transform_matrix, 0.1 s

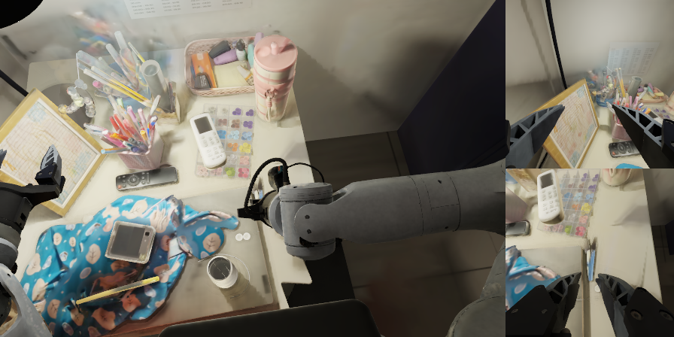R 298 -50 61, 37 16 -91, 1 -99 -17, 29. L 393 351 244, 94 -3 -34, -4 -100 0, 78. Camera 82 5 827, 37 -5 -93, -13 -99 0
right matrix: 0.928 0.013 0.373 0.298 -0.051 -0.985 0.162 -0.050 0.370 -0.169 -0.913 0.061; gripper: 0.029
left matrix: 0.337 -0.036 0.941 0.393 -0.012 -0.999 -0.034 0.351 0.941 0.000 -0.337 0.244; gripper: 0.078

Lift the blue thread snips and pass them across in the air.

right matrix: 0.928 0.011 0.371 0.297 -0.052 -0.986 0.160 -0.053 0.368 -0.168 -0.915 0.055; gripper: 0.028
left matrix: 0.337 -0.037 0.941 0.393 -0.012 -0.999 -0.035 0.351 0.941 0.001 -0.338 0.244; gripper: 0.079
